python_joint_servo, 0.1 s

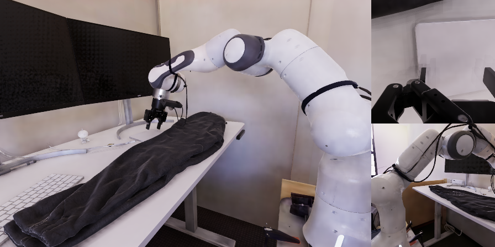R joints -28 43 13 -70 7 122 -11, 761 -210 31, 22 20 -95, 15 96 24, 76. Camera 148 534 297, 47 -85 -25, -88 -47 -4
arm.servo_j([-0.497, 0.751, 0.233, -1.222, 0.126, 2.125, -0.199])
arm.gripper.move(0.076)

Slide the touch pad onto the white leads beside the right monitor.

arm.servo_j([-0.429, 0.826, 0.159, -1.074, 0.045, 2.003, -0.073])
arm.gripper.move(0.084)
